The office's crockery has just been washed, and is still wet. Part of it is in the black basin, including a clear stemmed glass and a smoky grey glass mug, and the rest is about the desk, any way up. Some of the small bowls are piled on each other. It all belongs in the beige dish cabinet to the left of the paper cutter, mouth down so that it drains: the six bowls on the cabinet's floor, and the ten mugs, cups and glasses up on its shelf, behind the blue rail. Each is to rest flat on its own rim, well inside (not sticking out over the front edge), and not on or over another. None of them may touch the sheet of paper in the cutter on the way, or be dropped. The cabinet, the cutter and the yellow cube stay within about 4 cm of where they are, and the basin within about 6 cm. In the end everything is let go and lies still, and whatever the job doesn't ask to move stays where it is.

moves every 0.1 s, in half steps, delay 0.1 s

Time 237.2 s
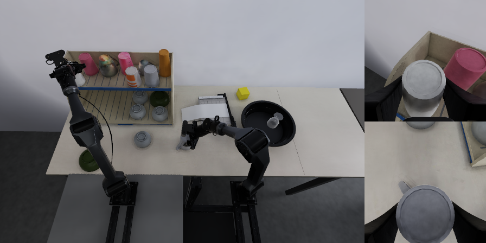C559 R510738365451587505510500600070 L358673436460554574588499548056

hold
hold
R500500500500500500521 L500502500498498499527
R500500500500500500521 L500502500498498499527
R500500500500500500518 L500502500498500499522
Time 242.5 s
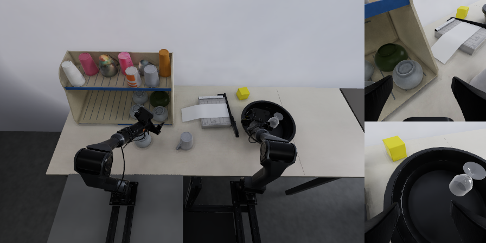C559 R613726391534564569592491462080 L472714386549553570576513437093

R572514511512536501500 L578536448492538494500
R572516511512536501500 L576534447492540494500
R571516508512536501500 L574534443492540494500
R571518505513534500500 L576532441492540494500
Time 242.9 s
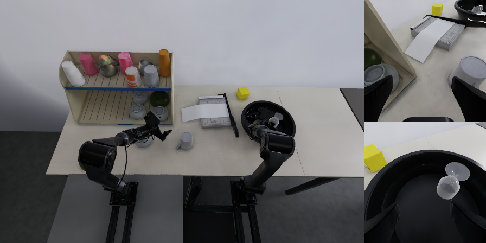C559 R623728394546561565584494446080 L484720379563554556562509422093

R568518503513532500500 L569528444492538494500
R559516501513528500500 L561522451494534495500
R548512503510522500500 L550516460496528495500
R533508502506516499500 L533508472496518495500
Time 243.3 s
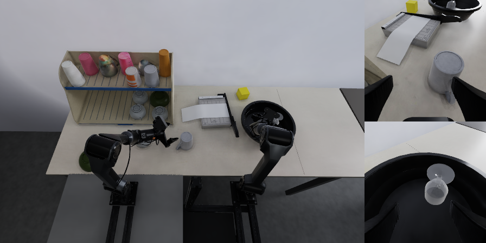C559 R632731394556557560575497434080 L493724372573554542547505412093

R529506501506512499500 L527508477496516495500
R527508500506512499500 L525506479498514496500
R527508497506512499500 L527506477498514496500
R523508499504510498500 L524506478498514496500
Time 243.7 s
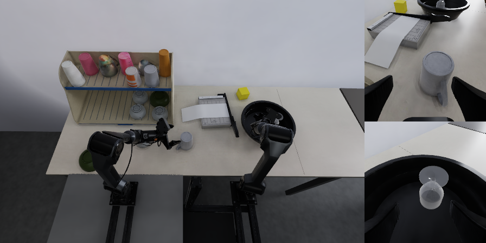C559 R636732395560555557569499428080 L498726368577554534538503408093

R523506499504510498500 L520506480498512496500
R522506501504510498500 L519506481498512496500
R521506498504510498500 L519504481498512496500
R521506498503508500500 L519504481498512496500
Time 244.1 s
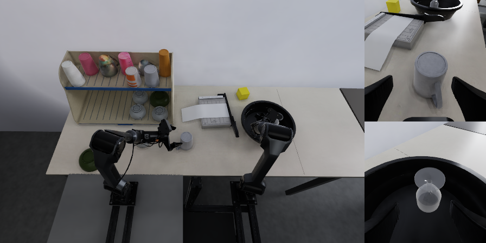C559 R639733395563554556567499425080 L500727366579554529534501406093

R517504497503506500500 L515502486498508499500
R511504498 L511500488
R508504499 L506500492
R508502499 L502500494
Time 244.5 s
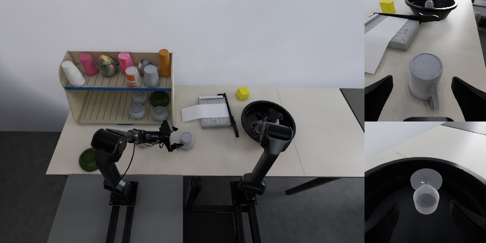C559 R640734395564554555565500424080 L502727364581553526530501405093

R507502500 L502500494
R506502499 L504500495
R506502499 L502500497
hold
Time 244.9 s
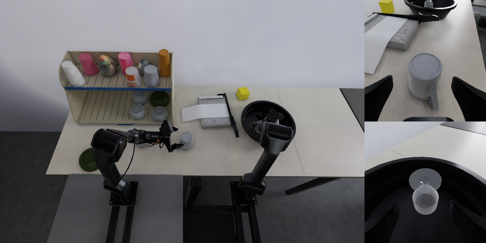C559 R641734395565554554564500423080 L502727364581553525530501404093

hold
hold
hold
hold
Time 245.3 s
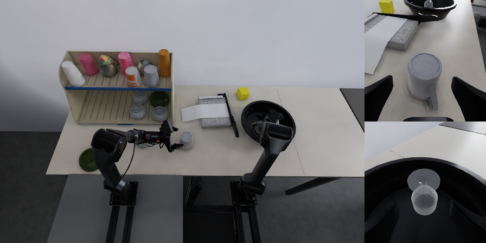C559 R641734395565553554564500423080 L502727364581553525530501404093

R510510510 L514510501
R519522519 L528520506
R527532525 L537530510
R528534526 L540534517
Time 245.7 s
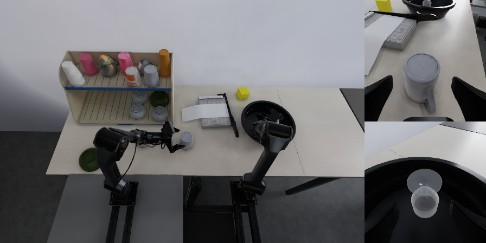C559 R643736396565553554564500423080 L505729363581553524529499404093

R528532526 L537532517
R526528522 L533530517
R521524518 L527526515
R518520516 L522522514
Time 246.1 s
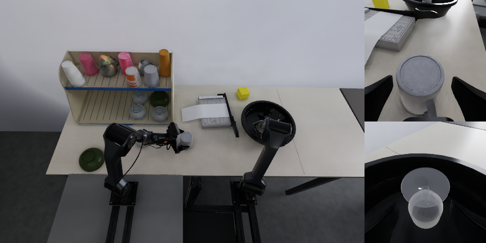C559 R647742400565554554564500423080 L511735365581554524529499404093

R513516512 L518516513
R510512510 L514512511
R506506505 L508508509
R503502502 L505504506
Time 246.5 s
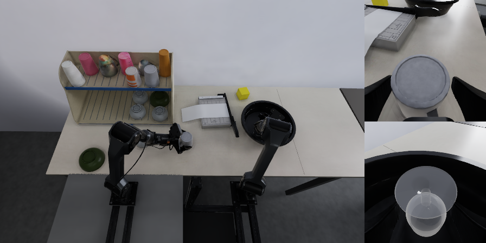C559 R650745402565554554564500423080 L514738366581554524529499404093

L502500507
L501498506
R502498501499500502460 L501498506501500498460
R500498500499500502460 L501498506501500498460
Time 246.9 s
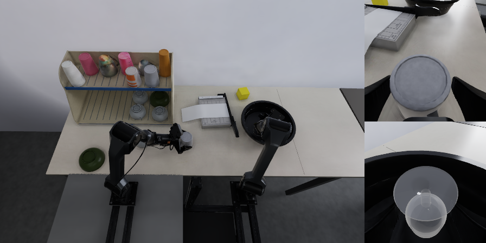C559 R650745402565553554564500423073 L514738366581554524529499404086

R500500500499500502460 L501498506501500498460
R498502499499500502460 L500500503500500500460
R498502499499500502460 L500500503500500500460
R498502499499500502460 L500500503500500500460
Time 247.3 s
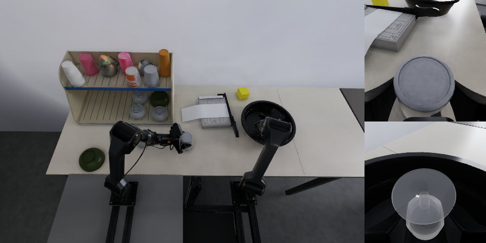C559 R650745403565553554564500423048 L514738366581554524529499404071

hold
hold
hold
hold
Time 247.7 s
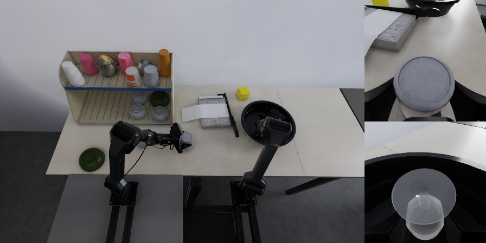C559 R650745403565553554564500423048 L514738366581553524529499404071

R498484499 L500480500503502500490
R498466499 L500462500
R498444499501500498490 L500440500504500498490
R503424500505500496490 L502420501504498495490
R504436501506500495490 L503432502505498494490
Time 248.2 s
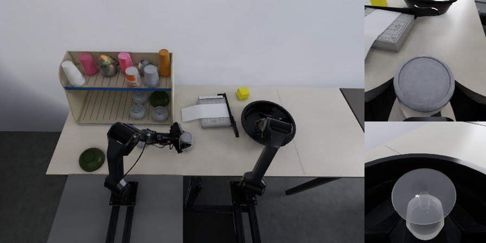C559 R649741402563556553564500423048 L514735366580555524528500404071

R506458499504500495490 L505454504504498495490
R506478499 L505472504
R506484499 L504478505
R507484500504502495490 L504476505504500495490
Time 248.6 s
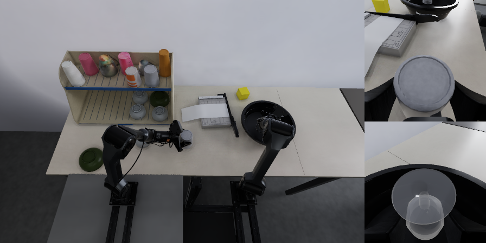C559 R649737402563556554565500424048 L514731366580555525529500404071

R507482500505502494490 L505476504505500494490
R507484500504502495490 L505478504504500495490
R506486499504502495490 L504486501
R504492501 L503490502
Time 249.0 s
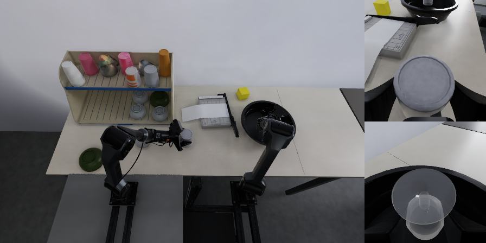C559 R650736403564554554565500424048 L514729366580554525529501404071

R503496500 L502496501
hold
hold
hold
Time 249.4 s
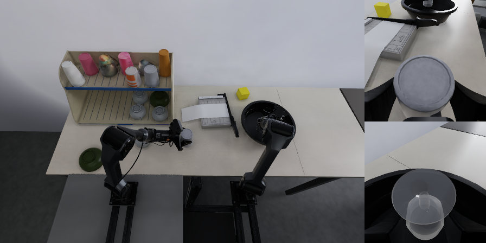C559 R650735402565553554564500423048 L514728366581553525529501404071

hold
R479492502499494502490 L483492510500490500490
R459486505499490502490 L465484521500482503490
R437476508499482502490 L445476531501472506490
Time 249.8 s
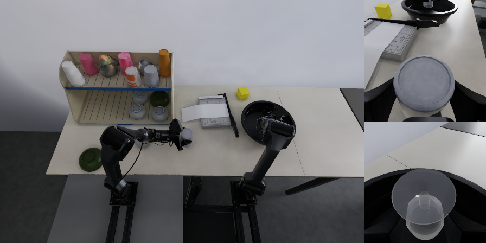C559 R649734402565553555564500423048 L514726367581552527530502405071

R422472512499476502490 L430478538501464508490
R415472507498474503490 L421480536500460510490
R414474506498472503490 L417480535498458509490
R412478505499472502490 L416482533497458508490
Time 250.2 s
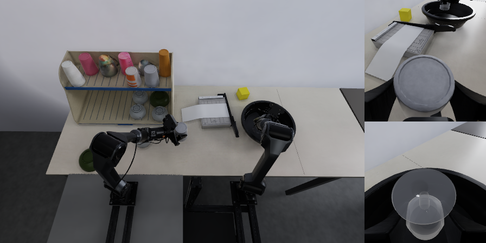C559 R639728403559552562572501431048 L504720373574552542546506411071

R412480502499472502490 L415482531497458508490
R411482499499472502490 L413482527497458508490
R410484498500472503490 L412482525497458508490
R410486498500472503490 L412482522497460508490
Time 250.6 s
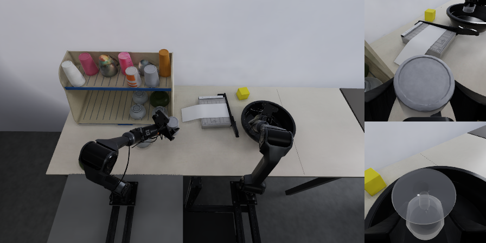C559 R625724403549552570581501442048 L492714379562553558564508424071

R408488497499472502490 L410484521495460506490
R408490497499472502490 L410482521495460506490
R408494497499472502490 L412480522496458505490
R410496498499470502490 L412478522498458506490
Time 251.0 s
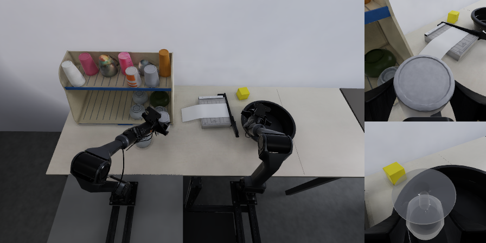C559 R612721402538551577589501455048 L479708383548553570578510439071

R408500499499470502490 L413474523498460506490
R408500499499470502490 L415470524497462508490
R408502499497470500490 L417466525497462508490
R408504499498470499490 L418464527496462505490
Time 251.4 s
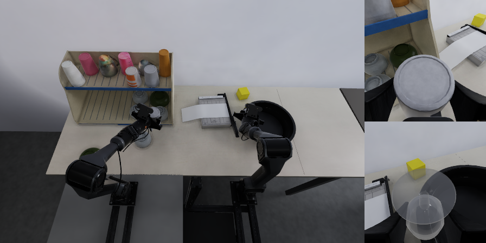C559 R598719402526550583595502469048 L467703387531554578589512457071

R407506498498470499490 L417464525498462503490
R409506495498472499490 L417464525496464502490
R410504493500472500490 L418464524496464502490
R413504490500472500490 L417462521495464504490
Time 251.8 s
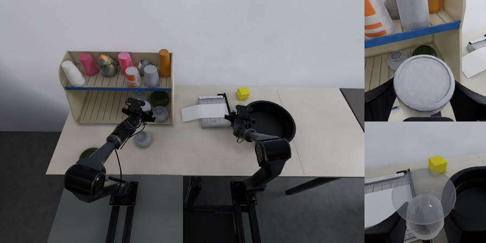C559 R583720401512550585599501485048 L454696391514554583596511476071

R414504489500472500490 L418462517493466502490
R413504486501472498490 L416462513493466502490
R413502483501470498490 L417464508494466501490
R414502481501470498490 L415466504494468501490
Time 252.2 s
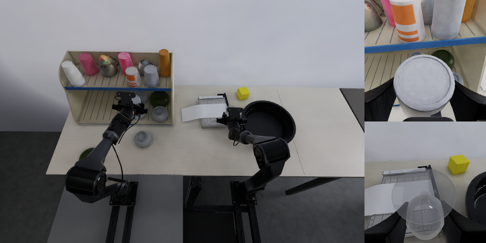C559 R569721399499550586600500501048 L442689395499556583599510494071

R415504480500472500490 L414464501493468502490
R416506475500472500490 L416464503492468501490
R417506474500472500490 L419466505492470501490
R417508471500472500490 L419470515493472502490
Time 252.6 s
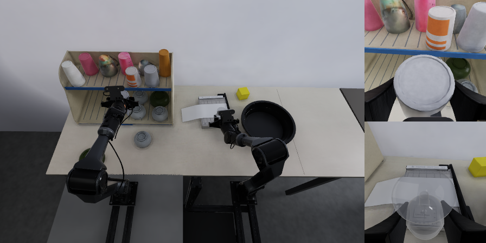C559 R556722395485551585598500518048 L429682396485557581599509512071

R417508471500472500490 L422474522493472500490
R418512469500472500490 L426480533493474500490
R420516471498472499490 L429480539496476499490
R419520472498472499490 L432486549497478500490
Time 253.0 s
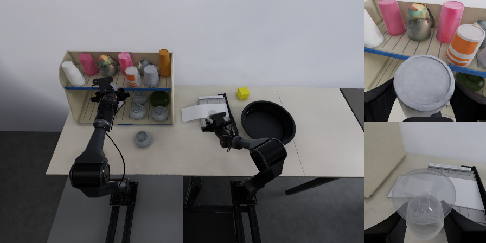C559 R543722390471550582594500533048 L417675400474557578596507527071

R419526472497472498490 L434488553497478500490
R419528475497474498490 L436494557498478499490
R418528477498474499490 L434496558498478499490
R418530479498476499490 L432500559499480502490
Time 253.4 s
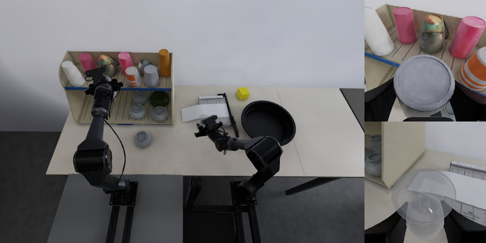C559 R531726385460551576588499547048 L408672410467557575592504538071

R419532482498476499490 L432502559499480502490
R421534482498478499490 L433508557499482502490
R423536480498478499490 L433510557502482501490
R430536480500480500490 L435514551502482501490
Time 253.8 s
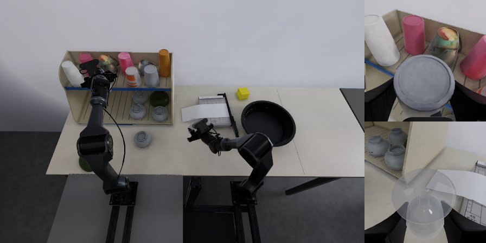C559 R518731381450553569581499559048 L398672421460556573588502547071

R434536481499482502490 L437516548500482503490
R442534484499484502490 L442516542500484503490
R446532485499486502490 L447516538500486503490
R457530488500488500490 L452516532500488503490
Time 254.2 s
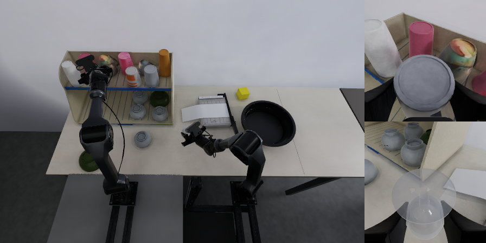C559 R509736378443553563574500567048 L390675430455554571584499554071

R463530490500490500490 L457516525499490502490
R475520494500494500490 L468510513498492503490
R479522495 L473510510498494503490
R481522496499496502490 L476512509498494503490
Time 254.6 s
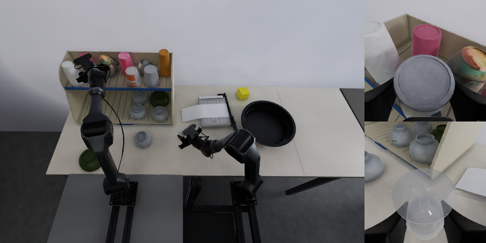C559 R504740376440553560571500571048 L385677435453553570582498557071

R484520498 L478510509498494503490
R487520500 L482514504496496505490
R489520502 L486516499496498505490
R490520500 L487516498496498505490
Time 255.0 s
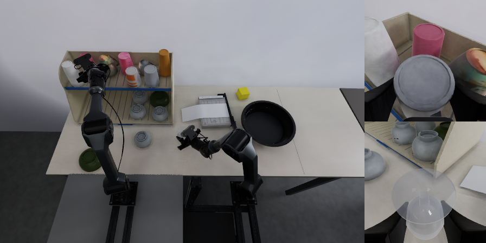C559 R502742375439553559570500572048 L383679436452553569581497559071

R493518500 L488518499
R493518500 L491520498
R494518501 L491524498495498504490
R494514501 L492520497495500504490
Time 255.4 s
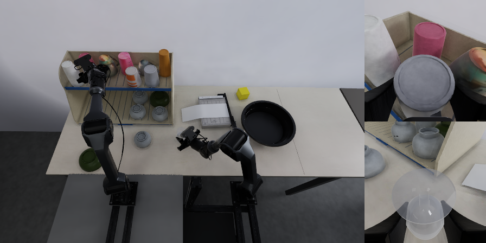C559 R502745375439553559570500572048 L383680437451553569581497559071

R494510501 L492514497495500504490
R494506501 L492510497496500505490
R493506502 L492508497
R495506504 L492508497
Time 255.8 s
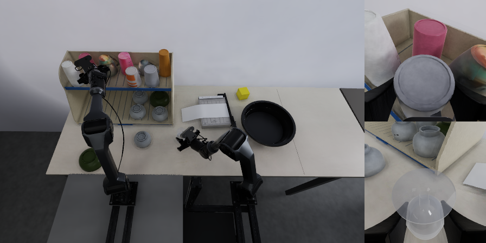C559 R502745375439553559569500572048 L383681437451553569581497559071

R496506502 L491506496495498504490
R497506500 L492506497
R499504502 L495506496
L495504496
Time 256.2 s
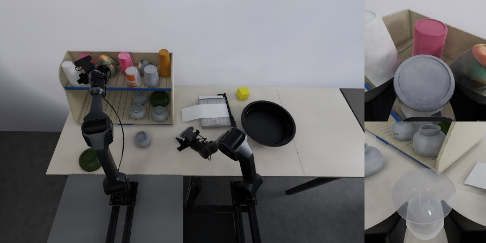C559 R501746375439553559569500572048 L382681437451553569581498559071

L495504496
L497504498
L498504499
L498504499
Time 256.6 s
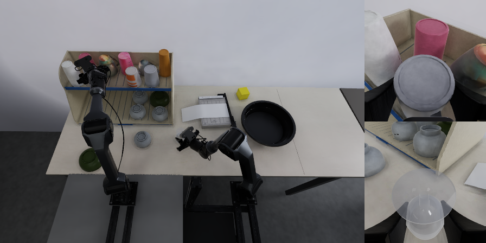C559 R501746375439553559569500572048 L382682436450553568580499559071

hold
hold
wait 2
R500500500500500500534 L498502499500500500524
R501500498500500500534 L498502499500500500524
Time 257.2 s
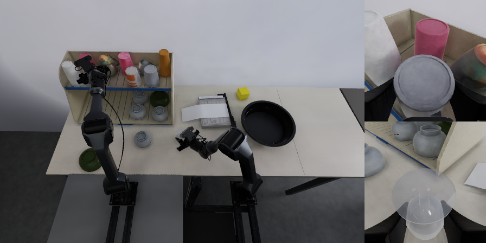C559 R501746375439553559569500572050 L382682436450553568580499560073

R501500498500500500528 L500502500500500500520
R501502498500500497508 L503502500
R501504498 L504502501
R501504498 L504504501
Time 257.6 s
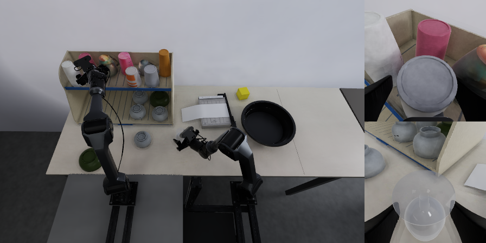C559 R501746376438552559570501572080 L381681436450553568580499560094

R501504498 L504502501
R501504498 L504502501
L503504500
R513490490 L515490486498502499500
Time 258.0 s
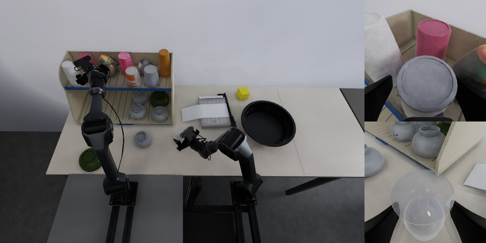C559 R501746376439553559570500572080 L381681436450553568580499560094

R524476478497500500500 L527476470
R539462467496502499500 L540472450496506499500
R548456458493504500500 L551476438494508498500
R555456463491506498500 L556490434491512498487
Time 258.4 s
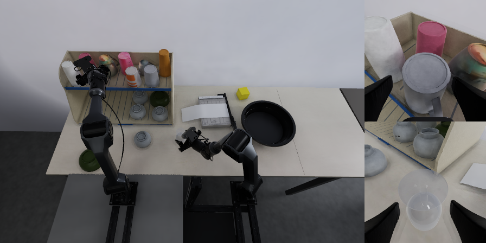C559 R505742372439554559569500572080 L385678431451553569581500558094

R560460470491508498500 L562500436491514498487
R563464479491512498500 L570512445491518498492
R565466486492514497500 L578518455494522498500
R566466492492514497500 L580522462494524498500
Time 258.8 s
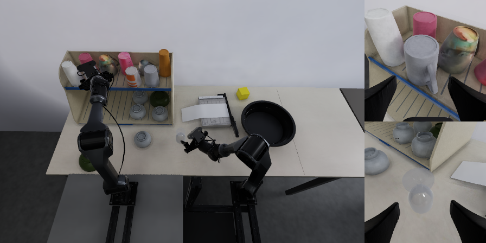C559 R512735368441556559571501570080 L393677421455556570585502553081

R565468493494514498500 L582522463494526498500
R565470493494514498500 L580524462494526498500
R564470495494514498500 L580526459496526499500
R564470498494514498500 L579528461496526499500
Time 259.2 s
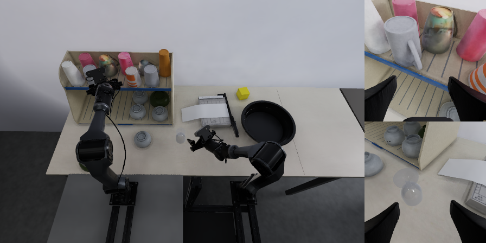C559 R522728367447558561577503564080 L407680414466559573592504539081

R564472498495514496500 L579530461497526498500
R563472499495514496500 L581530465497526498500
R563472499495514496500 L581532468497526498500
R562472501496516499500 L581532471497526498500
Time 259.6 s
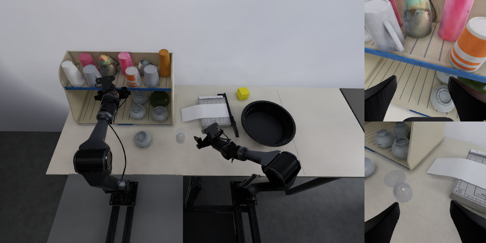C559 R531722367452560564582504558080 L419685407477561576597505525081

R560470502497516498500 L581532471498526499500
R559470501497516498500 L583532472500528497500
R559468501497516498500 L583534472500528497500
R559464501498516499500 L582532473500528497500
